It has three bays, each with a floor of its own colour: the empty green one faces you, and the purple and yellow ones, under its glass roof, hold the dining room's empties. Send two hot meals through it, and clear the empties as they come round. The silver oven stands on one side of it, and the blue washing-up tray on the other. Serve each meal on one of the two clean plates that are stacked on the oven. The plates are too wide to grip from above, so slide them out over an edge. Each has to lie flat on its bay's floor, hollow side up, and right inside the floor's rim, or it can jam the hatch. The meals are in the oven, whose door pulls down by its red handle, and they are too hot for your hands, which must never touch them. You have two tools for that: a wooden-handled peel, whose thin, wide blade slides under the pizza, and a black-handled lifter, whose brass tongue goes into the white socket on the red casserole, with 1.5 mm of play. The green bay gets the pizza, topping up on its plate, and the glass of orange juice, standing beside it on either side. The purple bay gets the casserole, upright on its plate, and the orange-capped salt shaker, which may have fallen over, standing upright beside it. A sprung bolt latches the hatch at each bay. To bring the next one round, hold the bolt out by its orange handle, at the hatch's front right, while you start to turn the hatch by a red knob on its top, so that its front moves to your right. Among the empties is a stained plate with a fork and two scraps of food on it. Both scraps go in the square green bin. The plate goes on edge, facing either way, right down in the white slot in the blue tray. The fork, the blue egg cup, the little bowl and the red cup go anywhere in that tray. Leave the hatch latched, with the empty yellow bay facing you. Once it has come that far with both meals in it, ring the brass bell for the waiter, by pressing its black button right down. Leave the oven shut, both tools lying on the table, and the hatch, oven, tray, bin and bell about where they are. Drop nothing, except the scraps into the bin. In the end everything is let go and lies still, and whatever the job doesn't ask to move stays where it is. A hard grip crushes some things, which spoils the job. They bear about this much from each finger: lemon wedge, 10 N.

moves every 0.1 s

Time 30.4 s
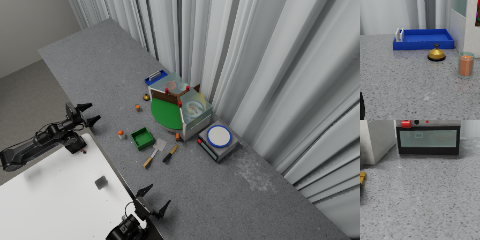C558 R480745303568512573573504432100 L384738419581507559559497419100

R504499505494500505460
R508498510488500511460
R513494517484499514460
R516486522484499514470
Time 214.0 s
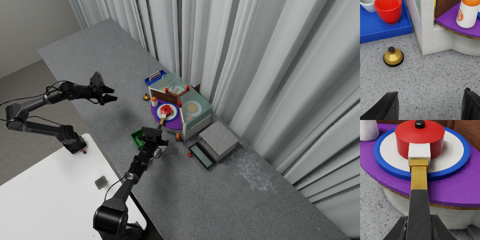C558 R477733379525539589596499473014 L418711424572561533543497410049

R503498496495501502490
R503498496497501501490
R503499496
R503499496
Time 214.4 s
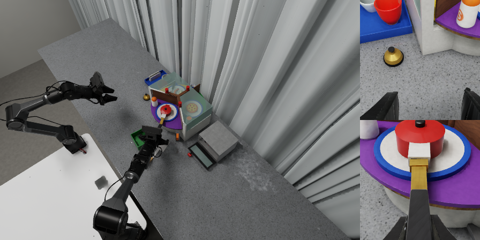C558 R477732379525541588596498473013 L418711424572561533543497410049

R503499496
R502500496
R502500497
R501500498
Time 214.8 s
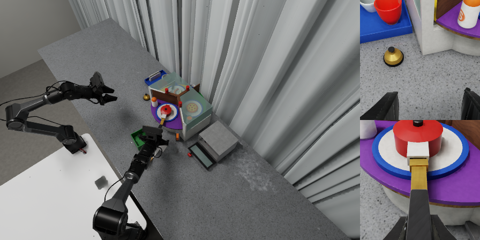C558 R477732378525542587596499473013 L418711424572561533543497410049

hold
R499501494
R497502488
R496503484
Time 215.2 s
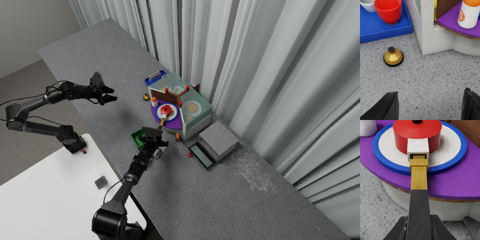C558 R477732376526542587596499472013 L418711424572561533543497410049

R496503483
R496503483499500500490
R496502485
R496502487
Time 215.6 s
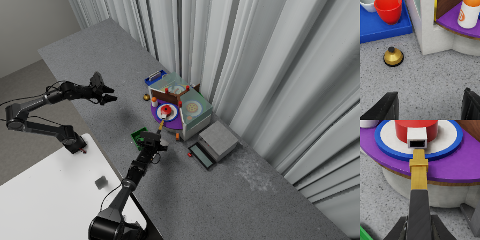C558 R476732370526542587596499472013 L418711424572561533543497410049

R497503489
R498504493
R499503494
R498502494
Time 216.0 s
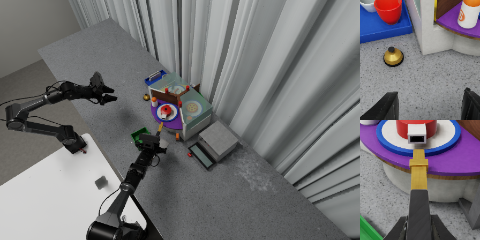C558 R475731367526542587596499472013 L418711424572561533543497410049

R498501493
R498501493
R499503496
R499505498
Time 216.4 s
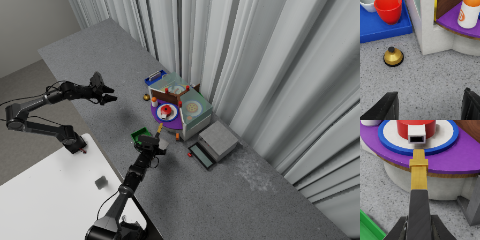C558 R474730365526542587596499472013 L418711424572561533543497410049

R500506500
R500505501
R500505501
R500505501
R500504501
R500504501
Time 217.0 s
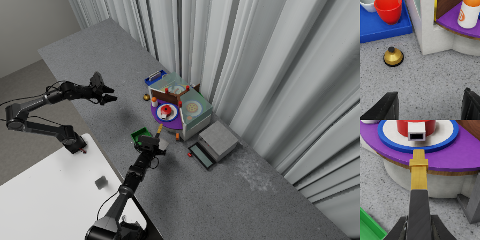C558 R474731365526542587596499472013 L418711424572561533543497410049

R500503501
R500502501
hold
hold
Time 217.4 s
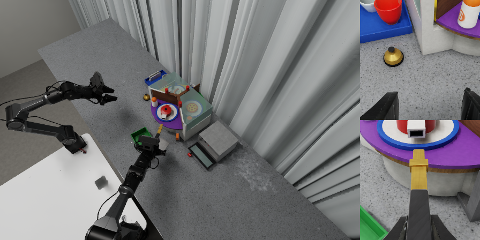C558 R474732365526543587596499472013 L418711424572561533543497410049

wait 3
R499496499501500500490
R498494497502500500490
R497493494
R496492490
R500503482505503501490
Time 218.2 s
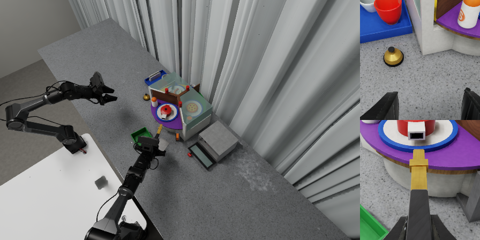C558 R474731363526541587596499472013 L418711424572561533543497410049

R505517475507506503490
R507518479506507503490
R512521484504509503490
R517523487503510501490
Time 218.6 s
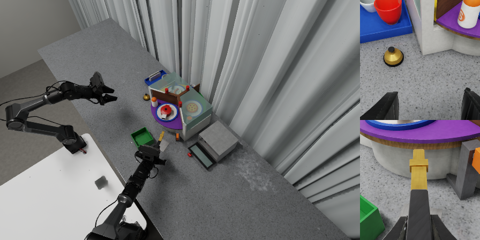C558 R476738356531538587594503465014 L418711424572561533543497410049

R521530487501511500490
R525534487498512499490
R527534488496513499490
R527530488496513499490
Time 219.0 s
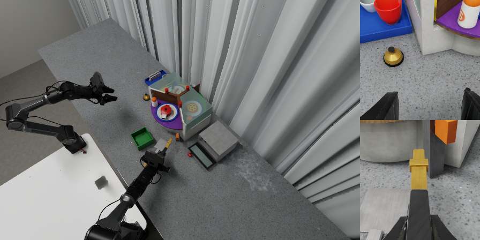C558 R483748352543539581588503453014 L418711424572561533543497410049

R520521491497510499490
R515519493497507498490
R512519495497505498490
R510520496497504498490
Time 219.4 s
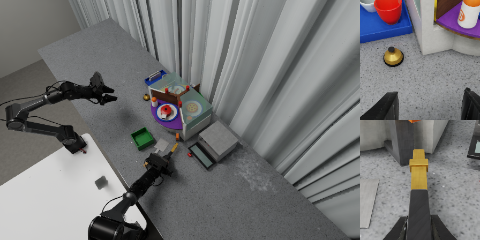C558 R488754350551540576583500445014 L418711424572561533543497410049

R508517496497503499490
R506514497498502500490
R504510497
R502510498
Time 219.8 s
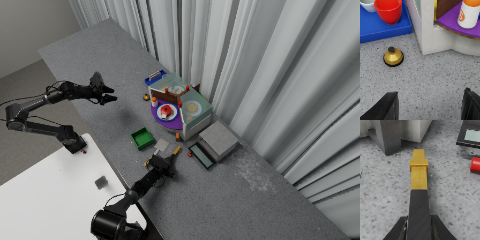C558 R490758349554541574581498442014 L418711424572561533543497410049

R500510499
R499510500
R498509500499500500490
R498508501
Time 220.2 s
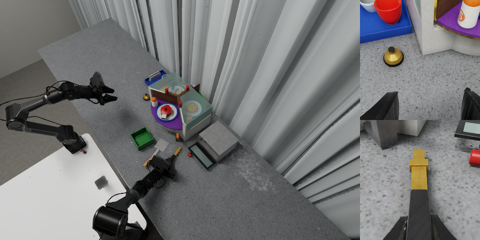C558 R490760348554541573581498441014 L418711424572561533543497410049

R498506501
R497505501
R496503501
R496503500
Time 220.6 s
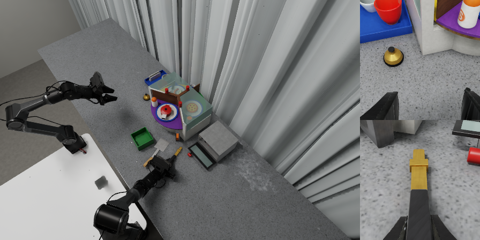C558 R491761348555541572580498440014 L418711424572561533543497410049

R496503500
R496502500
R497502501
R498501500
R498501500
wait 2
R499501500500499501519
